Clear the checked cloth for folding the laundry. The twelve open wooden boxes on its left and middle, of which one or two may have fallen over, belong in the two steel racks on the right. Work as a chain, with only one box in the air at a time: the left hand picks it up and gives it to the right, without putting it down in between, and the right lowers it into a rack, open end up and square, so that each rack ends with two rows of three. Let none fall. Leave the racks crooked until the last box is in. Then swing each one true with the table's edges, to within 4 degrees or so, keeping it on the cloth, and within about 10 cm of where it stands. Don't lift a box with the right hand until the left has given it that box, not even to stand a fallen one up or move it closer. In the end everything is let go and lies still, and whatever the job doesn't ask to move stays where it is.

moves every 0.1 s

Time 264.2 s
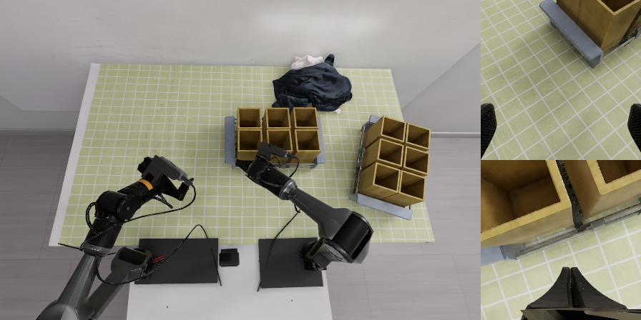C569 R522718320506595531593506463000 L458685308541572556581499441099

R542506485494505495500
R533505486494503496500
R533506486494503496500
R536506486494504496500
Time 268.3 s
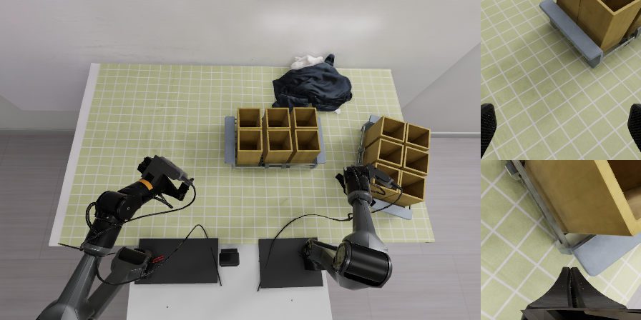C569 R609726300539592496560472425000 L458685308541572556581499441099

R497506499498498501500
R498503500
R498501500
hold
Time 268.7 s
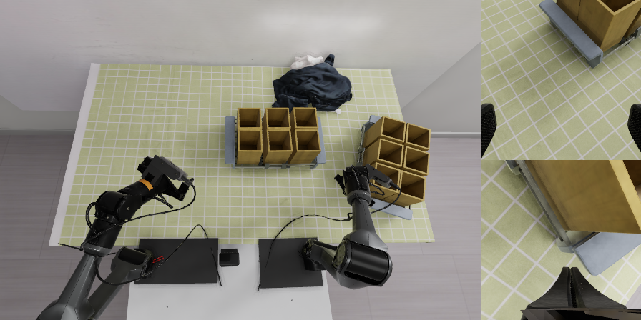C569 R608727299539592496561471426000 L458685308541572556581499441099

hold
hold
hold
R500507500
R501514500
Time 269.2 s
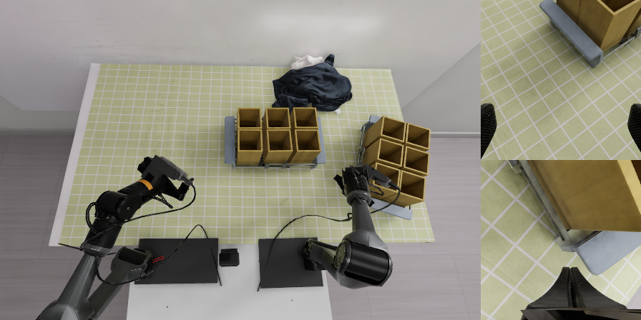C569 R608728299539592496562471427000 L458685308541572556581499441099

R502518500
R503518500
R505513500
R508510499
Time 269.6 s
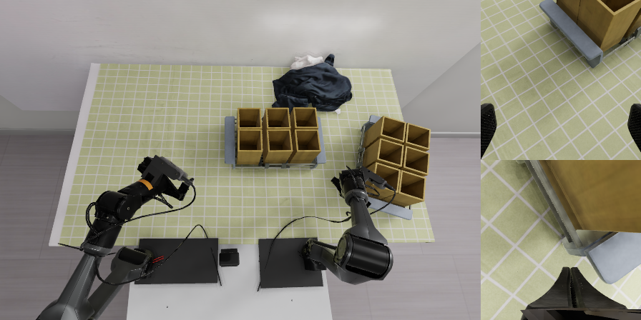C569 R608733299538592496563471428000 L458685308541572556581499441099

R513505494500500499500
R516502489500498499500
R518501485500496499500
R518499483500494499500
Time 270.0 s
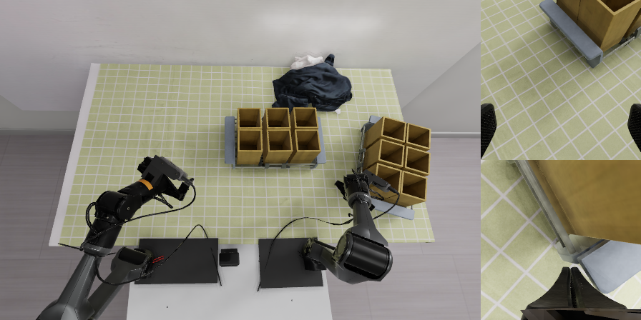C569 R613735297538592498565471430000 L458685308541572556581499441099

R520498482500494499500
R520497482500494499500
R520497483501494499500
R519496483501494499500
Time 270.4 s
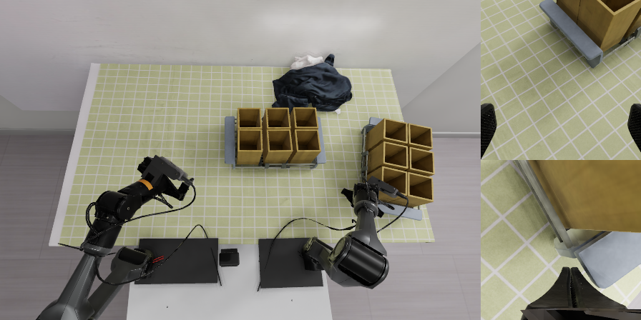C569 R619735291538592500571471436000 L458685308541572556581499441099

R520496484501493499500
R520496485501493499500
R521497485501494499500
R520496487502494499500
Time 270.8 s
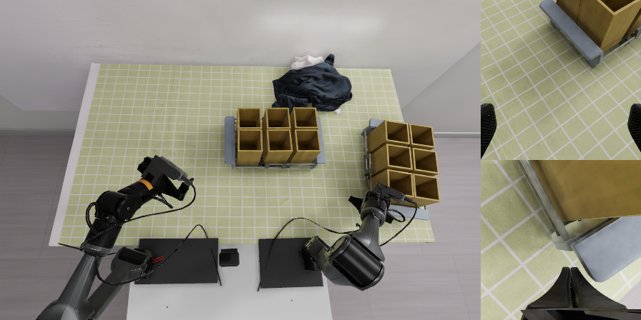C569 R624736285537593503576471442000 L458685308541572556581499441099

R515496491502496499500
R513496494502496498500
R513496495502498498500
R514496494502498498500
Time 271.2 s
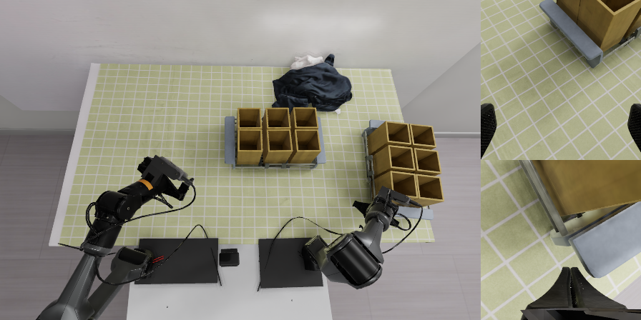C569 R627736283537593505579472445000 L458685308541572556581499441099

R513496495
R510496498
R511496498502499499500
R512496498
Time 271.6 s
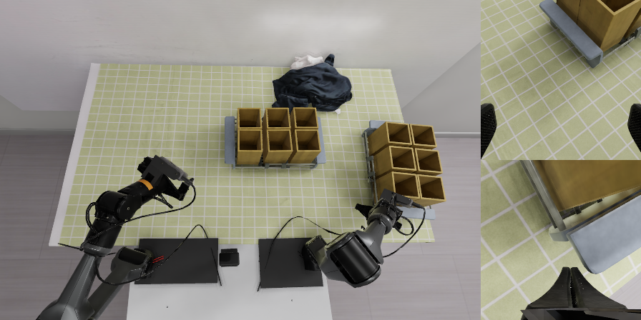C569 R629736281536593506581472448000 L458685308541572556581499441099

R514495498502498498500
R513494500502499498500
R511494501502500497500
R509494502502501497500
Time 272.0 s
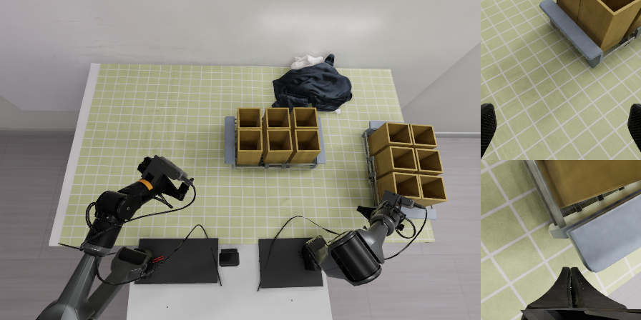C569 R630736280535593506582472450000 L458685308541572556581499441099

R509494503503501497500
R509494503503502497500
R509494502502502497500
R507495503502501498500
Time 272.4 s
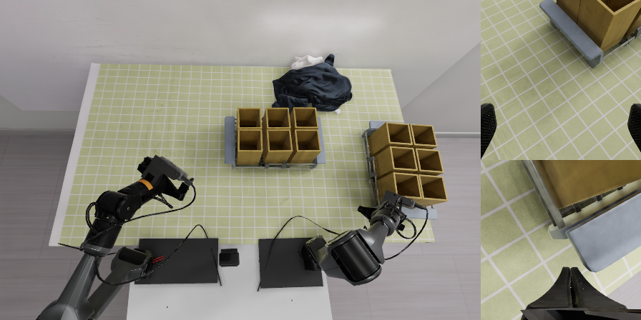C569 R631736280536593507582472449000 L458685308541572556581499441099

R506495503
R505496502
R503498502
R501499501
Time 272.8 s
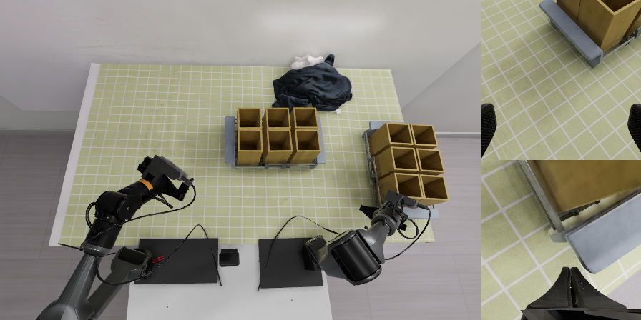C569 R633735280537593507581472448000 L458685308541572556581499441099

hold
hold
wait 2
R498500503
R498500507
